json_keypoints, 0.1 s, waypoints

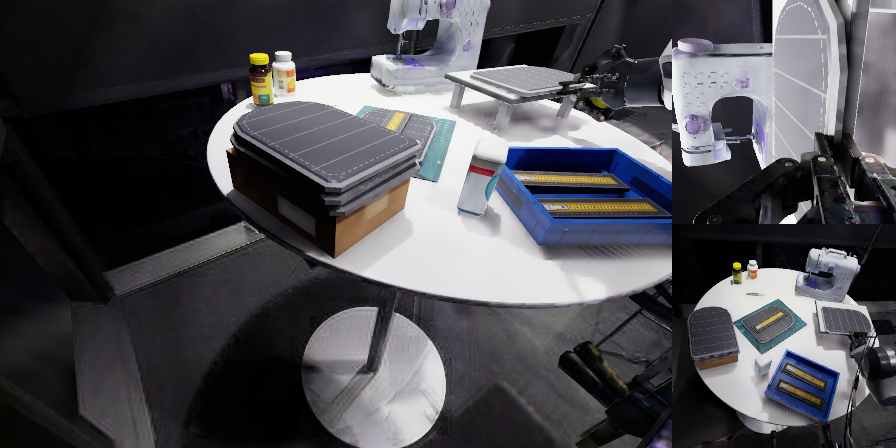R 610 -261 91, 94 -10 -32, -32 3 -95, 14. Camera 289 508 273, 64 -44 -63, -54 -84 4
{"arm": {"points": [497.1, -248.9, 129.9, 615.6, -261.2, 107.3, 604.5, -260.1, 74.7]}}

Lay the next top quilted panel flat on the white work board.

{"arm": {"points": [495.1, -248.6, 129.0, 616.6, -262.2, 115.8, 599.3, -260.3, 64.8]}}
